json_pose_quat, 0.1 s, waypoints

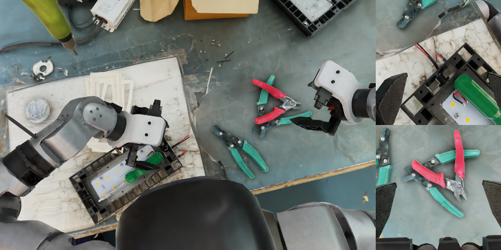R 201 -262 98, 37 46 -81, 72 -69 -7, 82. L 184 34 75, -32 -57 -76, -91 41 7, 82. Camera 93 0 663, 20 -5 -98, -23 -97 0
{"right": {"position": [0.201, -0.262, 0.098], "rotation": [0.151, -0.879, -0.360, -0.272], "gripper": 0.082}, "left": {"position": [0.184, 0.034, 0.075], "rotation": [0.309, 0.518, -0.782, 0.158], "gripper": 0.082}}

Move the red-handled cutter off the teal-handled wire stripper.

{"right": {"position": [0.211, -0.260, 0.089], "rotation": [0.129, -0.878, -0.412, -0.208]}, "left": {"position": [0.195, 0.074, 0.082], "rotation": [0.311, 0.574, -0.733, 0.193]}}
